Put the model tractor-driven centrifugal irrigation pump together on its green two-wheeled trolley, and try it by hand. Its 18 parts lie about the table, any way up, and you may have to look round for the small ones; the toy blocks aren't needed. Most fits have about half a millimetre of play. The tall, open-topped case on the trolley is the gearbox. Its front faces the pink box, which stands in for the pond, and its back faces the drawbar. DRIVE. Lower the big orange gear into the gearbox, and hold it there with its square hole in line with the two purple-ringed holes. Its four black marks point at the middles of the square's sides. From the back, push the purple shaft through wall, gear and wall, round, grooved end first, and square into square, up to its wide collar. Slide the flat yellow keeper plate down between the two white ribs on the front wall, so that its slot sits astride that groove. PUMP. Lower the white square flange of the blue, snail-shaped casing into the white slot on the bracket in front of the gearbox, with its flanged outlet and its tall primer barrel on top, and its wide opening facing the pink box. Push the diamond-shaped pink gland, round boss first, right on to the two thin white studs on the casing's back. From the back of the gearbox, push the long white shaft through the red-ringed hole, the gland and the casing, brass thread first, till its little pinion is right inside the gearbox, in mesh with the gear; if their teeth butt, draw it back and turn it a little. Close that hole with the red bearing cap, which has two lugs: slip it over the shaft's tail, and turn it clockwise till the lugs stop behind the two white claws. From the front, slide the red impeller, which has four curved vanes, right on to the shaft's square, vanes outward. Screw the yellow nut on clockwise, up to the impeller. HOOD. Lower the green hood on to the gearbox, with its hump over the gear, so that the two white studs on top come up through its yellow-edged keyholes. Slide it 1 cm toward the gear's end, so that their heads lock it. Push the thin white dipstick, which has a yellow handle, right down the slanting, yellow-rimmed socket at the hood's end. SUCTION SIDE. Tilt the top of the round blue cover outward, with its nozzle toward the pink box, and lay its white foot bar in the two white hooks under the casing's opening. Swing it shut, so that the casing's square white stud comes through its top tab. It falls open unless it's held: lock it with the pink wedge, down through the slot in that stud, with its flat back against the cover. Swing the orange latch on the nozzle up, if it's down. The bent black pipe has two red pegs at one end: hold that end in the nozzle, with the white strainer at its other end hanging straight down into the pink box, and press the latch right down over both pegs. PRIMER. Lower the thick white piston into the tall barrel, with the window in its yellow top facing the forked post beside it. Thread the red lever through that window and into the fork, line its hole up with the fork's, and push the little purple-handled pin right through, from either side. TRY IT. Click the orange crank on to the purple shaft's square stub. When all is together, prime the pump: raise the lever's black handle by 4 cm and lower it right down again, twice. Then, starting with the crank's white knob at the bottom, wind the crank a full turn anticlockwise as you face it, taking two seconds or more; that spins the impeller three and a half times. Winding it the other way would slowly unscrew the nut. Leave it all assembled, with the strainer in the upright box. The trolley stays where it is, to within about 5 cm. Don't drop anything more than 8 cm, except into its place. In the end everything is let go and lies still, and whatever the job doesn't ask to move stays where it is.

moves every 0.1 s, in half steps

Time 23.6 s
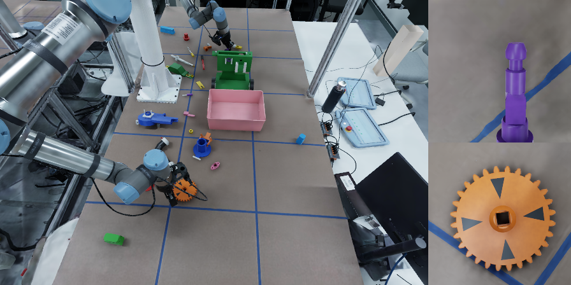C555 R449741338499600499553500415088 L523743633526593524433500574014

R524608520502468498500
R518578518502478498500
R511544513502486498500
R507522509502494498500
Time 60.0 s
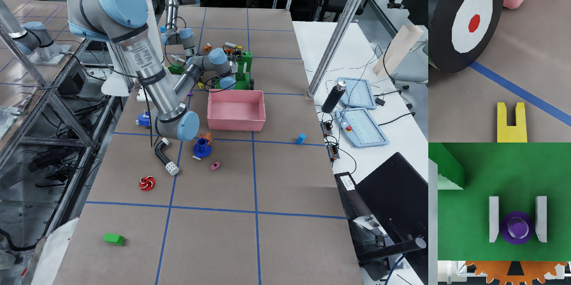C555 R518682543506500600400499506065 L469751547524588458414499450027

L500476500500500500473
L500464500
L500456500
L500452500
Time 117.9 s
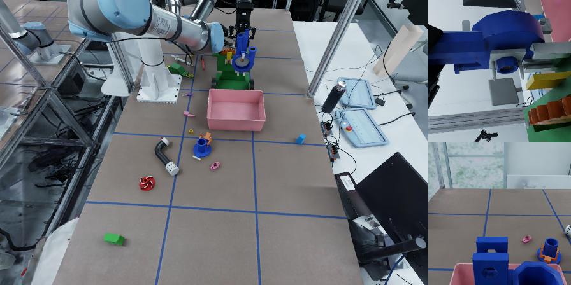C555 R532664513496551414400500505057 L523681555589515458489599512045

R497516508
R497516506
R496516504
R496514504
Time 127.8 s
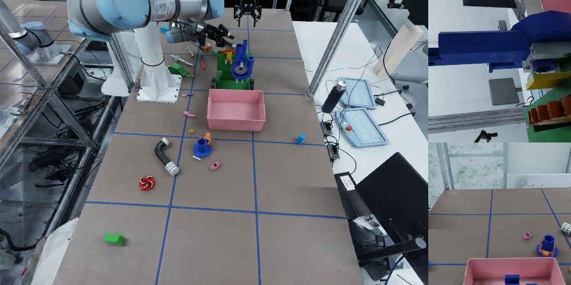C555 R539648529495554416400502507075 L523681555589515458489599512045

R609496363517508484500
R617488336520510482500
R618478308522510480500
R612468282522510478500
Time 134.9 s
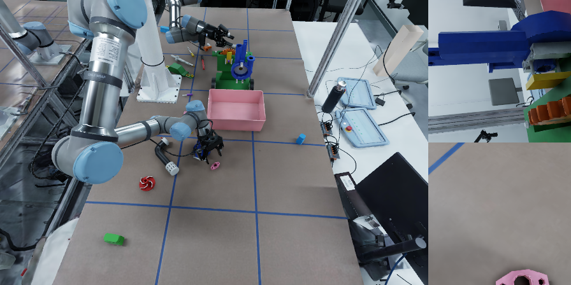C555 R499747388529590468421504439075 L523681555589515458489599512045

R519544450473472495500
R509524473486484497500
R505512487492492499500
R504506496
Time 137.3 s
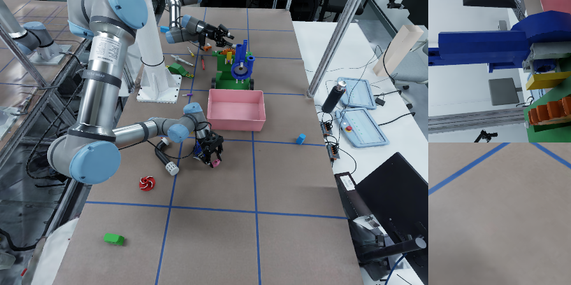C555 R501744383534587463427500432054 L523681555589515458489599512045

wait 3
L488478505500506500500
L469436515502520496500
L458412518501528494500
L464422518501524494500
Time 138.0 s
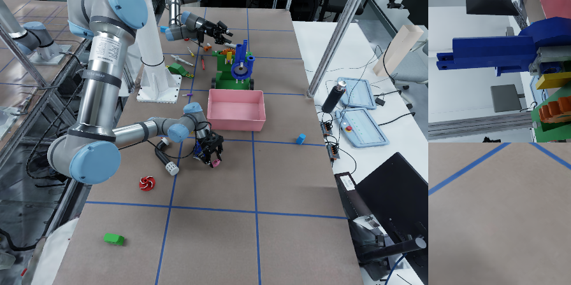C555 R501744383534586463427499432054 L521676556587515452491599513045

L473442513501518494500
L485466508502510496500
L492482505
L498490502
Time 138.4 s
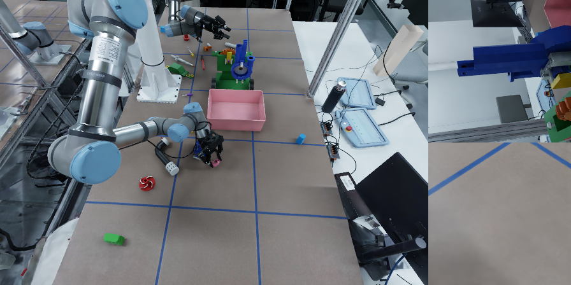C555 R501744383534586463427500431054 L518671557584513448493599514045

L500494502
hold
hold
hold
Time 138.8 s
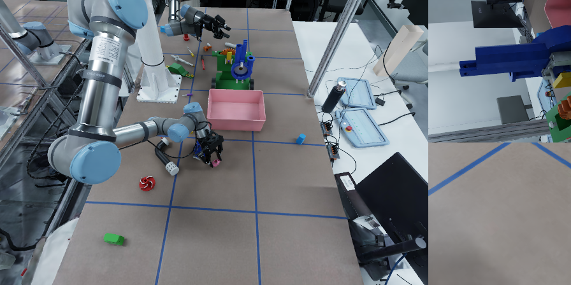C555 R501744383534586463427500431054 L518670557584513447494599515045

hold
L497502490502502500500
L491504465510510499500
L479504428522522496500
L463504385535536491500
L445502345547552485500
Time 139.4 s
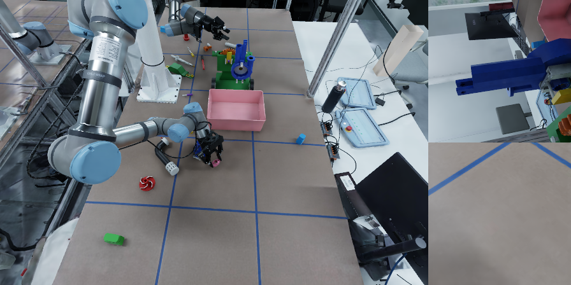C555 R501744383534586463427500431054 L516671550580516442497597523045

L426498314556566481500
L408494294562578474500
L389490288565586470500
L376482293563592466500
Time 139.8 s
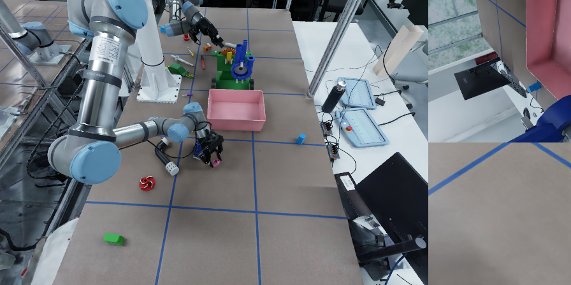C555 R501744383534586463427500431054 L506670526561526426516588545045

L365476306559596462500
L361468327552596461500
L363462350543592464500
L374460380535584466500
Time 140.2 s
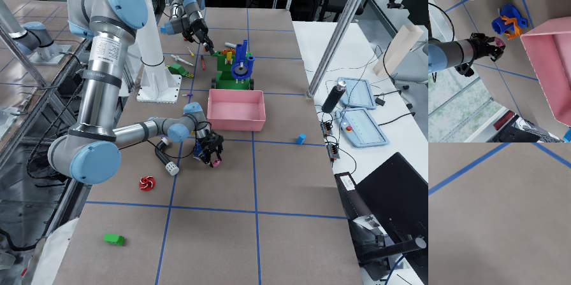C555 R501744383534586463427500431054 L492668506537537415544574551045

L393462408525570471500
L419470435518552480500
L446478459511534487500
L470486477505520491500
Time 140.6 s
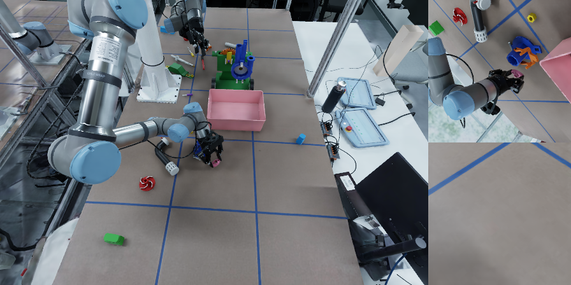C555 R501744383534586463427500431054 L479664496517543411566562543045

L483492488502510496500
L491494493
L496498496
hold
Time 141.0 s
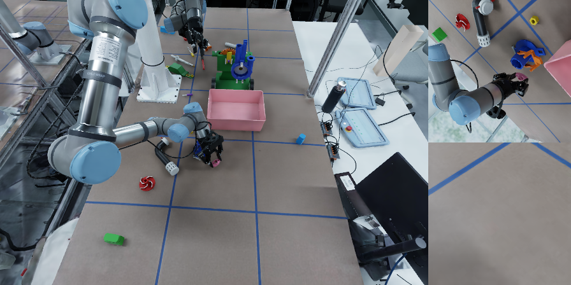C555 R501744383534587463427500431054 L478663495514543411568561541045

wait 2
R496474547516500500490
R485406654550496501490
R466324756583490502490
R466336734577490503490
R471368680558490502490
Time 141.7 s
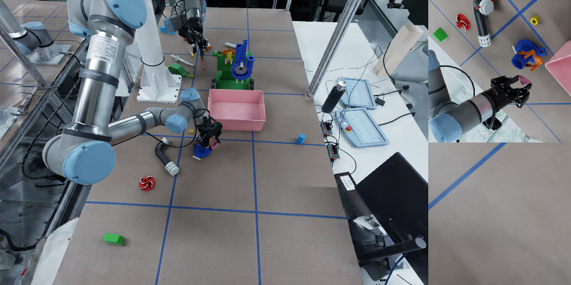C555 R499732402534592483428514432054 L477663494514543411568561541045

R468376652548490501490
R477414599532492501490
R484438568522494500490
R492462541514496501490
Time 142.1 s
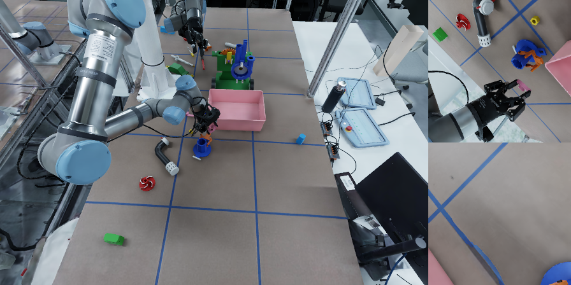C555 R495718419534594502431526433054 L477663494514543411568561541045

R496480520508498499490
R499490512
R499494506
R500498504
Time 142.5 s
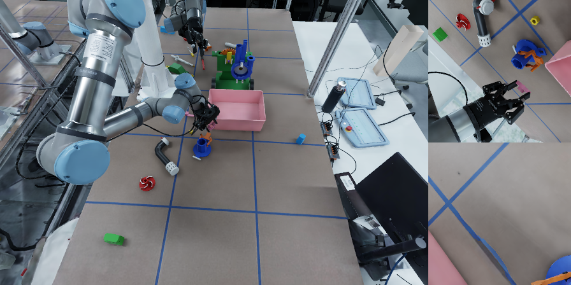C555 R495716421534594505431528433054 L477663494514543411568561541045

hold
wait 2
R499500512502498502490
R501492550514492503490
R500480606531482505490
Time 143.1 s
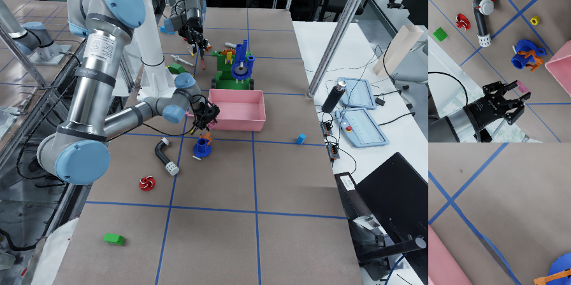C555 R495716423533594508432530433054 L477663494514543411568561541045

R496458669551468505490
R489428720569454503490
R474396754581438502490
R475408703564448502490
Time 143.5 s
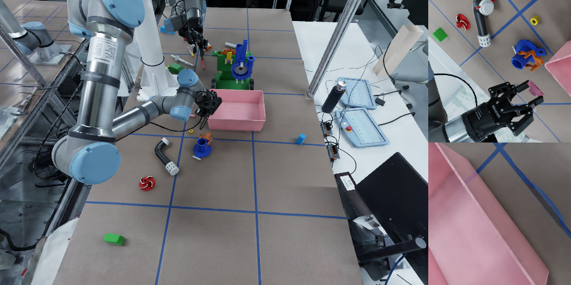C555 R494711443529590531440543432054 L477663494514543411568561541045

R461386703566440500490
R446370690568434495490
R431354681569426491490
R421350660565424488490
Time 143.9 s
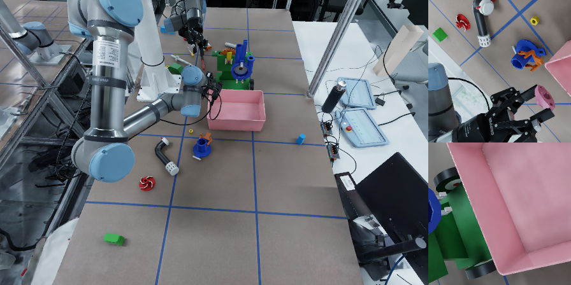C555 R488694471515574566461566435054 L477663494514543411568561541045

R422366626557430486490
R436396587543446488490
R457432552527464491490
R475460529516478494490
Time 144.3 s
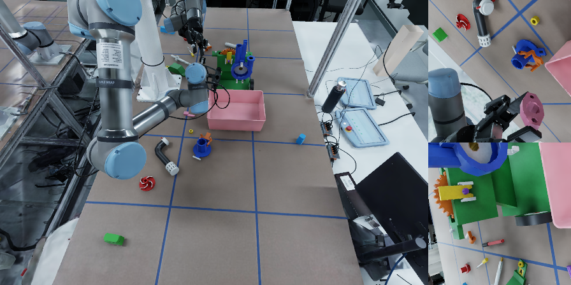C555 R480681484500559581480579442054 L477663494514543411568561541045

R487480513508488497490
R495492507504494498490
R498496502
hold
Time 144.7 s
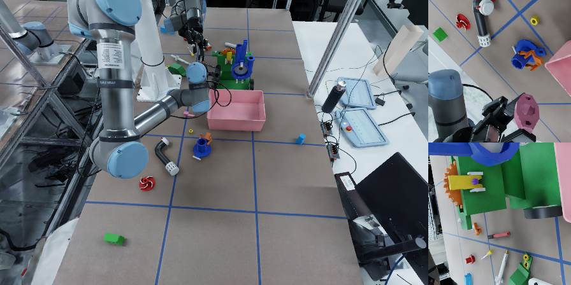C555 R478679485498557582483581444054 L477663494514543411568561541045

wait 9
L499510492506504497500
L500536476519516492500
L498568458535532487500
L499590446548548481500
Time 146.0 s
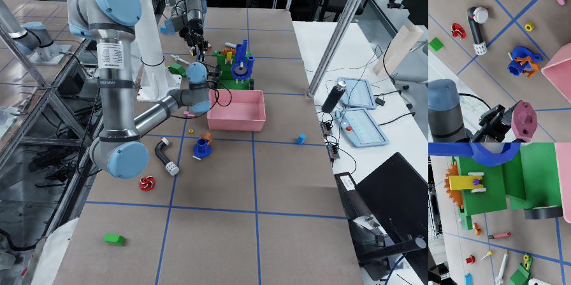C555 R479679485498557582483581444053 L477667492510549413572556541045

L499596446553554483500
L498580458545548488500
L499554472531534493500
L500530484520522496500
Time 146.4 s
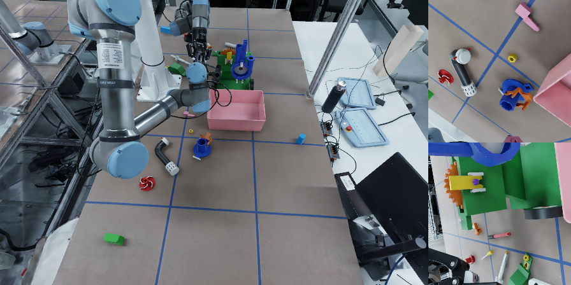C555 R479679485498557582483581444053 L477677487498564423583544535045

L501516492510512497500
L501506494504506500500
L500504496
hold
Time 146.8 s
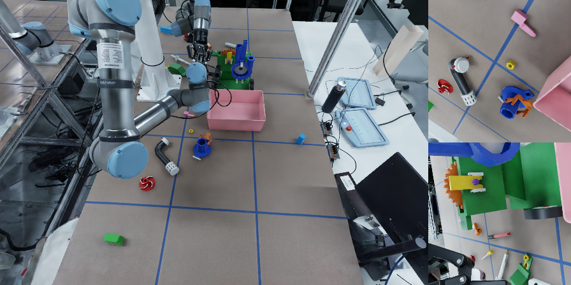C555 R479679485498557582483581444053 L477678486495567426584543533045

hold
L500500500500500500460
L500498500500500500460
L500498500500500500460
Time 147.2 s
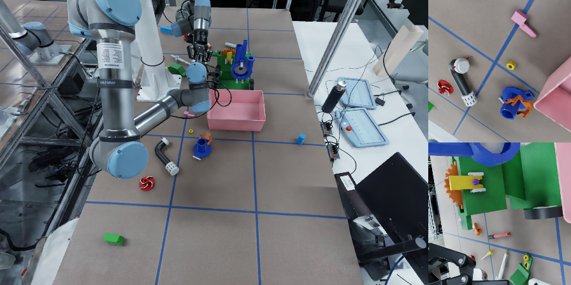C555 R479679485498557582483581444053 L477678486495567426584543533045

hold
L500498500500500500462
L500498500500500500472
L500498500500500500472
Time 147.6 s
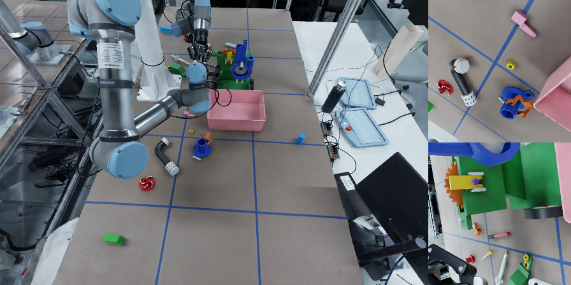C555 R479679485498557582483581444053 L477678486495567426584543533027

L500498500500500500472
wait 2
R500500500500500500514
R500502500500500500512
R500502500500500502512
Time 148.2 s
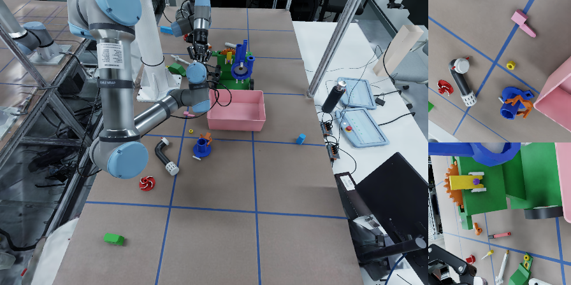C555 R479679485498557582483581444053 L477678486495567426584543533027

R500502500500500502512
R501492494500500502512
R501480486
R502470480
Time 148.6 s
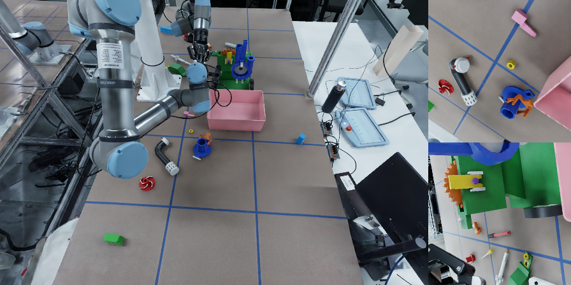C555 R479678484497557582482581444065 L477678486495567426584543533027

R504462476
R502462476
R502472482
R503482488
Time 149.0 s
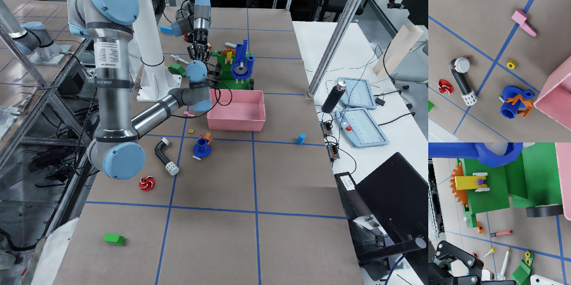C555 R479674482497556582482581444065 L477678486495567426584543533027

R501490492
R501494494
R502496496
R502496498
hold
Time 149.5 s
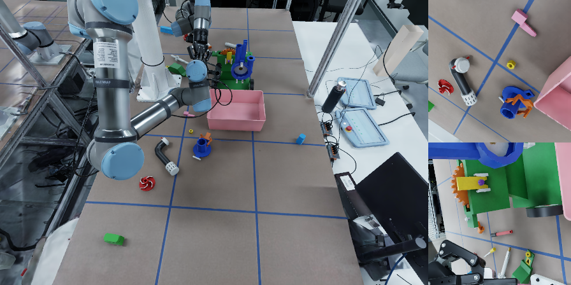C555 R479673481497557582482581444065 L477678486495567426584543533027

hold
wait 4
L505500506502500498490
L518500516505504491490
L539496532513508485490
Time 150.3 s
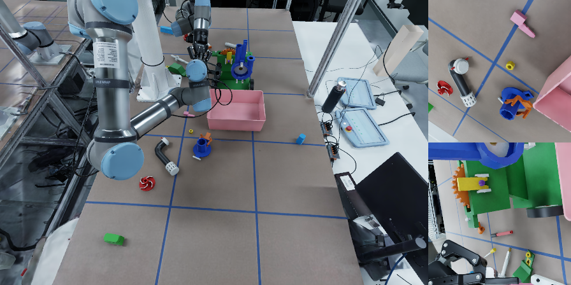C555 R479673481497557582482581444065 L477678486495567426584543533027

L563490554522514476490
L586484580529522469490
L602476603537528464490
L612464624541532464490
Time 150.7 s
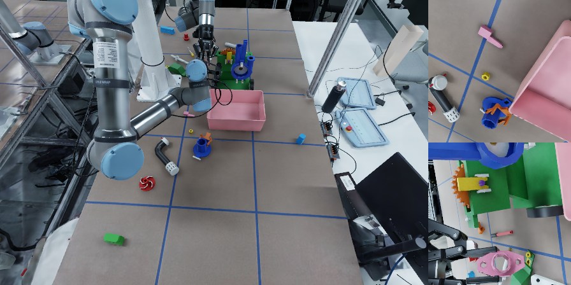C555 R479673481497557582482581444065 L487677495498576435591528530027

L614456642545536464490
L611448656547538467490
L602440663545538472490
L590436664542536478490
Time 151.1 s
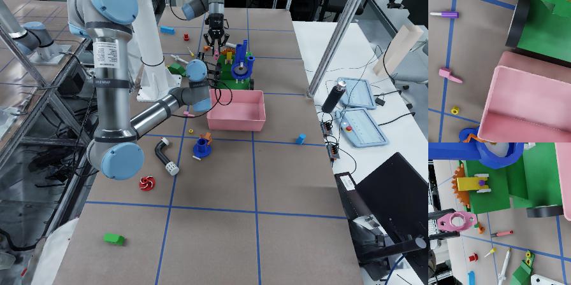C555 R479673481497557582482581444065 L500672513501587451598510519028

L575436657538534482490
L560438643533530487490
L544446618527524491490
L529458588520518494490
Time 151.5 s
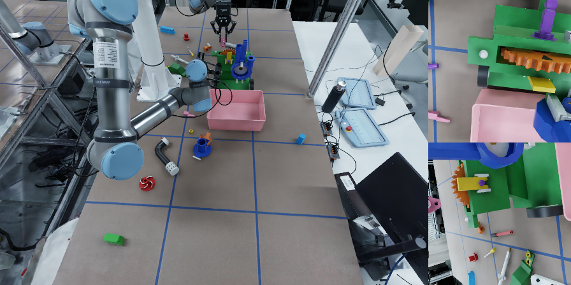C555 R479673481497557582482581444065 L508666530501593464600502507028

L518470557512512497490
L509480533506508497490
L506486518
L503490508
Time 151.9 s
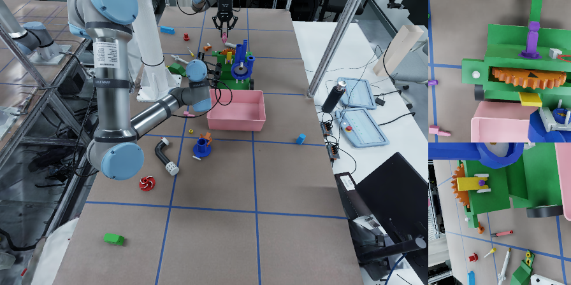C555 R479673481497557582482581444065 L510663536500595468600501503028

L502494504
L502494502
L502496500
hold
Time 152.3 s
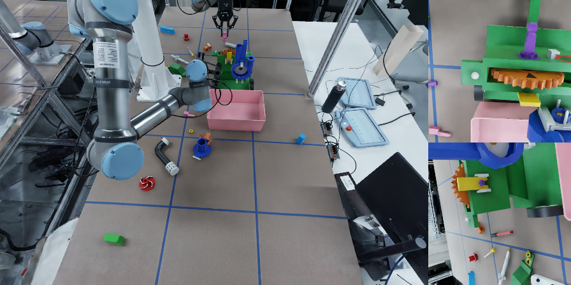C555 R479673481497557582482581444065 L510663536500595468600500502028

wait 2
L514510495
L549538485504502500490
L598576476506506501490
L644616476510510501490
L675640481512512501490
